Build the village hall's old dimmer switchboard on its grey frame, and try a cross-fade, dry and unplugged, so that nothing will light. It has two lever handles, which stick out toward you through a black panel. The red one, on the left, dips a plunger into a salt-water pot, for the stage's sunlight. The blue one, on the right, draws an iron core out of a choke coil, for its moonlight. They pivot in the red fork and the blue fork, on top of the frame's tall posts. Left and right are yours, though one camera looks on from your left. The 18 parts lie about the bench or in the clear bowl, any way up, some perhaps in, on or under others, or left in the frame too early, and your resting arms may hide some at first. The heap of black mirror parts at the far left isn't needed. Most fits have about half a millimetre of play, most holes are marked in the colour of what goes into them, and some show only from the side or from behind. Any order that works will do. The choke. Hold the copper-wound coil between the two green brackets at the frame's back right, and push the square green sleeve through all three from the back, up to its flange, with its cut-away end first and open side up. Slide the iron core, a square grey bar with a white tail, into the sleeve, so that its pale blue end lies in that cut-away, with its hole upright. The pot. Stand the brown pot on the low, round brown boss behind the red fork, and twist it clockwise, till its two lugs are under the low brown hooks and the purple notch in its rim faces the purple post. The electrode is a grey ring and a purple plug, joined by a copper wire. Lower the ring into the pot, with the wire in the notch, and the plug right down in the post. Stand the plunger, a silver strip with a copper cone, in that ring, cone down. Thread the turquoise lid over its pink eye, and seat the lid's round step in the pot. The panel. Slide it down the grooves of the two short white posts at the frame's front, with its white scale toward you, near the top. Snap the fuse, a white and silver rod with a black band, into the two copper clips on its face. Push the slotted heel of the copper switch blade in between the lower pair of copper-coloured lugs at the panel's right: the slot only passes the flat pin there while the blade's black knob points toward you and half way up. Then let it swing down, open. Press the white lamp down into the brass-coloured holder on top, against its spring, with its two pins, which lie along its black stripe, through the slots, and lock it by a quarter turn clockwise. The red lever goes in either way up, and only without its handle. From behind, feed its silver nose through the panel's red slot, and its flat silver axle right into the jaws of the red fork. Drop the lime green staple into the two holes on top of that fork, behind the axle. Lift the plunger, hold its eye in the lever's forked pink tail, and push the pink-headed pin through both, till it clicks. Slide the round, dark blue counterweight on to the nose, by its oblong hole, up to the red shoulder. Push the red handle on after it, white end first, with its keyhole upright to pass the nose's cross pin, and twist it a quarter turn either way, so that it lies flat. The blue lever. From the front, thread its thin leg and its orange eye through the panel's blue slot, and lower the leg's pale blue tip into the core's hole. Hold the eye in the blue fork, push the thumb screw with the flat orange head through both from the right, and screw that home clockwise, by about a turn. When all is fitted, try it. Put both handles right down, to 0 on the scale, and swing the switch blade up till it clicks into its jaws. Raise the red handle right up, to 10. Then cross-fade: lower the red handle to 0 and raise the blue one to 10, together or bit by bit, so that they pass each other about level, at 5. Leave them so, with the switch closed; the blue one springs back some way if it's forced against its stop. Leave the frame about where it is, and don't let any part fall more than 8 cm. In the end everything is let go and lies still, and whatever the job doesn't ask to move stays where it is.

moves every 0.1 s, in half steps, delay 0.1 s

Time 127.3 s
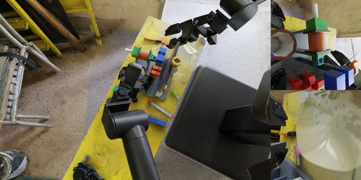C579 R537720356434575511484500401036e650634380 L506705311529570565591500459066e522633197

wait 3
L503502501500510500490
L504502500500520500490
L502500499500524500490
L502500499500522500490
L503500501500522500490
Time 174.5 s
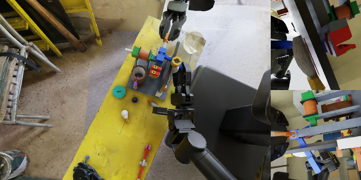C579 R533678336465490407593483467010e621637382 L548688314501487599537408487018e589654189

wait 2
R500498494499498498491
R498498488
R495498481
R493498475
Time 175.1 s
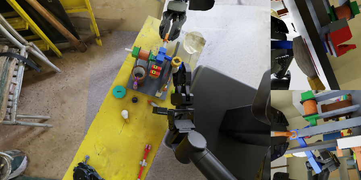C579 R533678336465490407593483467010e621637382 L548688314501487599537408487018e589654189

R493498477
R495498476
R494498472
R494498472
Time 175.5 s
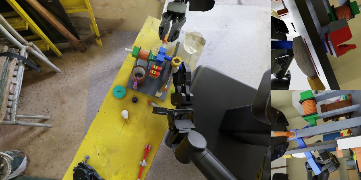C579 R532679335465490407593482466010e621637382 L548688314501487599537408487018e589654189

R494496468
R492494462
R494494462496496501490
R495494463496494501490
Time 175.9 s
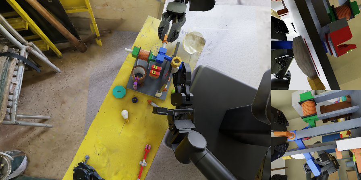C579 R531679335464491407592482465011e621637382 L548688314501487599537408487018e589654189

R496494465496494501490
R496494465496494501490
R496494465496494501490
R496494465496494501490
R496494465496496501490
R496494465496496501490
R496494465496496501490
R496494465496496501490
R496494465496496501490
R496494465496494501490
R496494465496494501490
R498496473496496501490
R502496482497496503490
R501496480497496503490
R503496484496496501490
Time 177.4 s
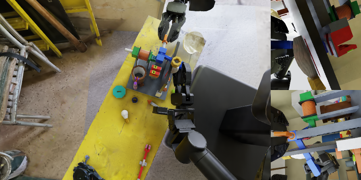C579 R531679335464491407592483466011e621637382 L548688314502487599537408487018e589654189

R503496490
R504496494
R506496500
R507496506
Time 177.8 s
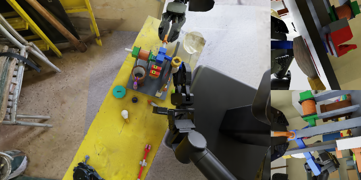C579 R532679335465490407593483467010e621637382 L548688314502487599537408487018e589654189

R505496509499500503490
R501496504
R500496500
R499496498
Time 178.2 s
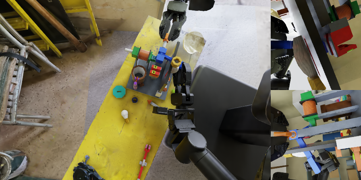C579 R533679336465490407593483467010e621637382 L548688314502487599537408487018e589654189

R499496498
R499496498
R499496496
R499496496
R499498496
R499498496
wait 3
R501498497502500499491
R501496497504500499491
R501496497505498496491
R501496497505498496491
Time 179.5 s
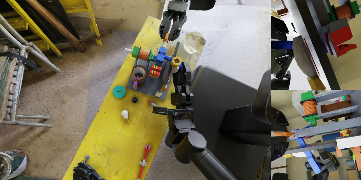C579 R533679336464491407593482466010e622637382 L548688314502487599537408487018e589654189

R500498496505498502491
R500498494505498507491
R499500492506498515491
R498502494508500522491
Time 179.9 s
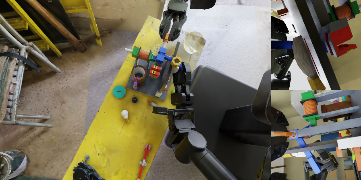C579 R533678336465493407593486466010e622636383 L548688314502487599537408487018e589654189

R499502496511500528491
R499502498511500530491
R499502498511500530491
R499502496511500528491
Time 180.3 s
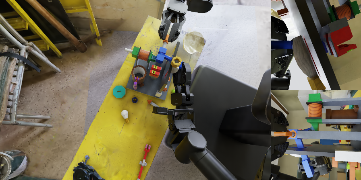C579 R532678335467492406594507466010e619640379 L548688314502487599537408487018e589654189

R499502496511500528491
R497502497511500528491e470510483
R497502497506500517491e478502493
hold
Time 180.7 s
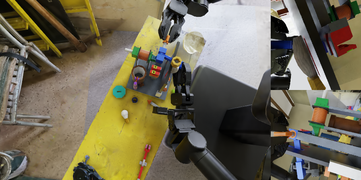C579 R532678334468492406590528467010e615642376 L548688314502487599537408487018e589654189

hold
hold
hold
R499500498494498496491
R499500496489496493491
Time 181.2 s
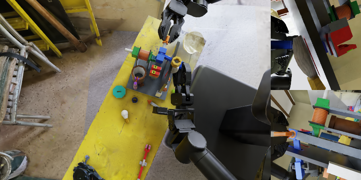C579 R532678334469492405591527468010e613642375 L548688314502487599537408487018e589654189

R498500494490496491491
R497500493493498488491
R500498494494498483491
R500498494494498483491
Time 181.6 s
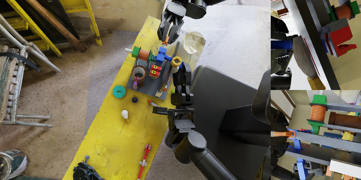C579 R532678333469488406593516467010e613643375 L548688314502487599537408487018e589654189

R499498492494498483491
R499498492494500483491e507480523
R500498496496500489491e503484518
hold
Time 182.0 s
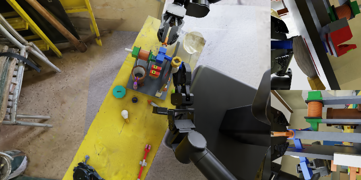C579 R531678332468488406594505467010e615640378 L548688314502487599537408487018e589654189

hold
hold
hold
R500498496497498493491
R500498494496498484491
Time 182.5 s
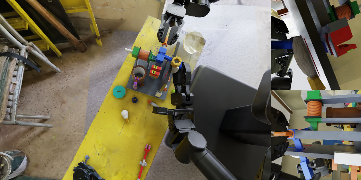C579 R531678332468488406594503467010e615639379 L548688314502487599537408487018e589654189

R499498492495500481491
R498498490493500481491
R500498487492498479491
R498498490492498479491
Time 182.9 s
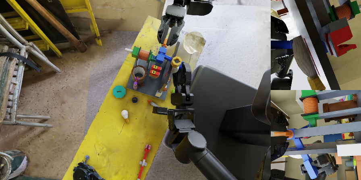C579 R531678331466489407594489467010e617637382 L548688314502487599537408487018e589654189

R500498494496500489491
R500498496
hold
hold
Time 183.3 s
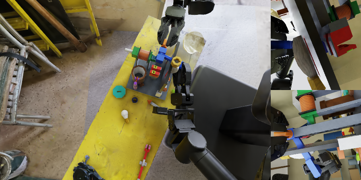C579 R531678330465489407593481468010e618635383 L548688314502487599537408487018e589654189

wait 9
R501498497493498488491
R500498496487498471491
R500498496485498465491
R500496496487500464491
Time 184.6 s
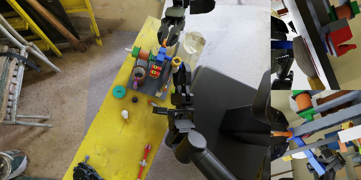C579 R531678330464488408588464470010e619633385 L548688314502487599537408487018e589654189

R500496496489500464491
R500496496489498464491
R500496496487498464491
R500496496487500464491
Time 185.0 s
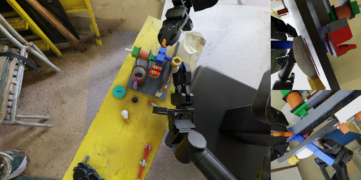C579 R531678330461490409577442474010e621629388 L548688314502487599537408487018e589654189

R500496496487500464491
R500496496489498464491
R501496497489498464491
R501496497487498466491
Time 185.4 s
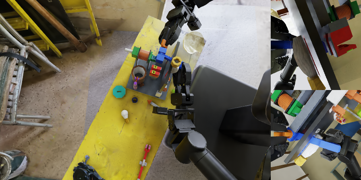C579 R531678330458493410558421480010e621625390 L548688314502487599537408487018e589654189

R501498497487498466491
R501496497487498464491
R501496497487498464491
R501496497487498464491
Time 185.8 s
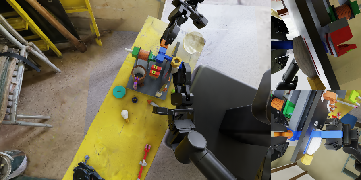C579 R531678329457496410535407487010e620622392 L548688314502487599537408487018e589654189

R501496497487498464491
R501496497487500464491
R499498498487500464491
R499498498487498464491
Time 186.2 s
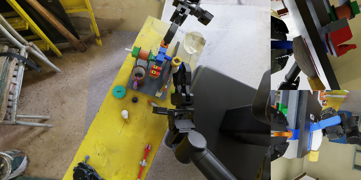C579 R531678329456500410509400496010e617621392 L548688314502487599537408487018e589654189

R499498498487498464491
R499498498487500464491e485508493
R499498498487500464491e484510491
R499498498485500465491
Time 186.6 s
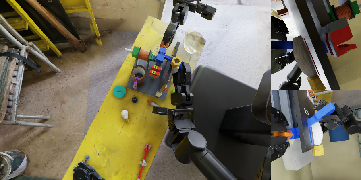C579 R531678329456504410482402504010e614621392 L548688314502487599537408487018e589654189

R499498498485500465491
R499498498486500463491
R499498498486500463491
R499498498487500464491
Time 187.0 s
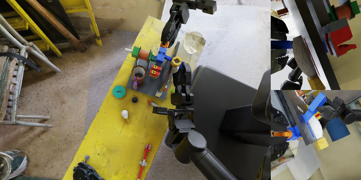C579 R531678329457507410457411513010e610622390 L548688314502487599537408487018e589654189

R499498498487500464491
R501498497487500464491
R501500497484500463491
R501500497484498463491
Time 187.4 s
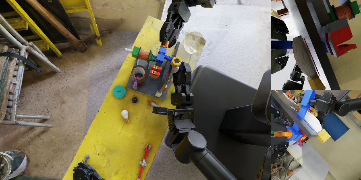C579 R531678329459510409435427521010e605621390 L548688314502487599537408487018e589654189

R501500497487498464491
R501500497489498464491
R501498497488500462491
R501498497486500463491e501484508
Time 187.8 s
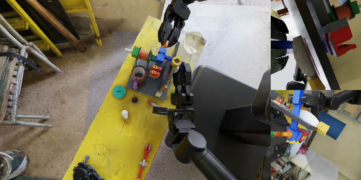C579 R530678329463512408416452527010e600617389 L548688314502487599537408487018e589654189

R501498497487500464491e512488510
R501498497485502465491
R501498497487500464491
R501498497487500464491
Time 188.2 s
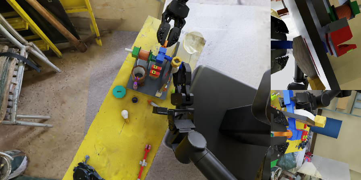C579 R530678329467513407407479530010e600614391 L548688314502487599537408487018e589654189

R501498497492500479491
R501498497498500494491
hold
hold
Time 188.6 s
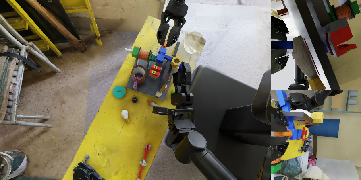C579 R530677329468513406405489531010e600612392 L548688314502487599537408487018e589654189

hold
hold
hold
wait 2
R501498497494500485491
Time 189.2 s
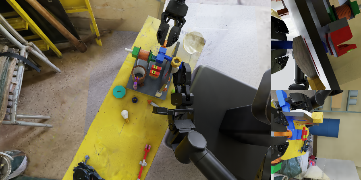C579 R530677329468513406406489531010e600611392 L548688314502487599537408487018e589654189

R500498500489500470491
R499498498484500463491
R499498498484500463491
R499498498485500465491
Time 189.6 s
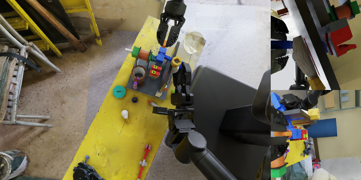C579 R530677329470512405406510531010e600610392 L548688314502487599537408487018e589654189

R499498498485500465491
R502498499484500463491e507492506
R500498500484500463491e506494504
R499498498485502465491
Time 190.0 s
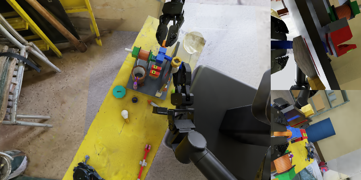C579 R530678329472508404413541529010e600607393 L548688314502487599537408487018e589654189

R499498498485502465491
R500498500484500463491
R500498500486500463491
R500498500486500463491
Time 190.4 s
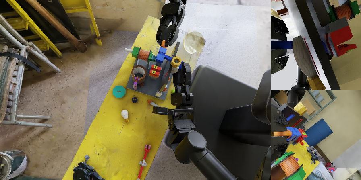C579 R530678329472505404425562525010e599606393 L548688314502487599537408487018e589654189

R500498500484502463491
R500498500484502463491e495500498
R500498500486500463491
R500498500484502463491
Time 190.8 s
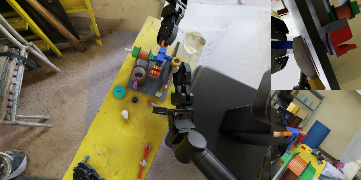C579 R530678329472503404448583518010e596605392 L548688314502487599537408487018e589654189

R500498500485502465491
R500498500486502463491
R500498500486500463491
R500498500486502463491
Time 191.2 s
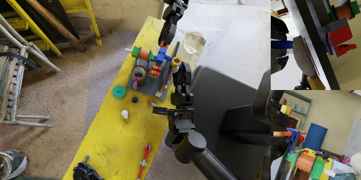C579 R529678328471501404468594511010e594605391 L548688314502487599537408487018e589654189

R500498500486502463491e491510493
R500498500486502463491e491512493
R500498500484504463491
R500498500485504461491
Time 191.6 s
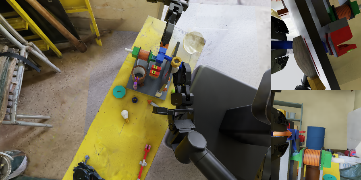C579 R529678328469500405497600501010e590606389 L548688314502487599537408487018e589654189

R500498500485502461491
R501498502486502463491
R501498502486504463491
R500498500485504461491
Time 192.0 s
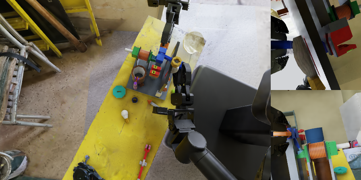C579 R529678328467501405520598494010e587607387 L548688314502487599537408487018e589654189

R501498502485502461491
R501498502485500461491
R503498501485500461491e482530475
R501498502491502476491e495522487
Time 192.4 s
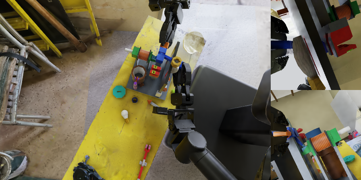C579 R529678328467501406545588486010e582610382 L548688314502487599537408487018e589654189

R501498502494502489490
hold
hold
hold
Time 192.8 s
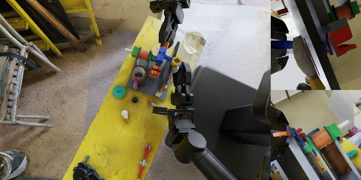C579 R529678328467501406550585483011e581612381 L548688314502487599537408487018e589654189

hold
R501498502504500511490
R501498502510500526490
R501498502507500519516
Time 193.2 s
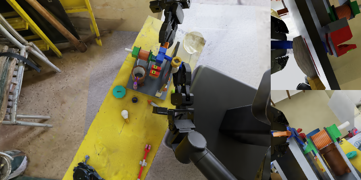C579 R529678328466501406546587484011e582612382 L548688314502487599537408487018e589654189

R501498502500500506516
R501498502501500502514
R503506501503500501506
R501504504
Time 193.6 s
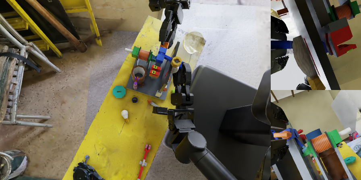C579 R529678328467500406541590486024e584610383 L548688314502487599537408487018e589654189

R500502504
R501504504
R503504501
R509502518507504512500 L498502501501500504490
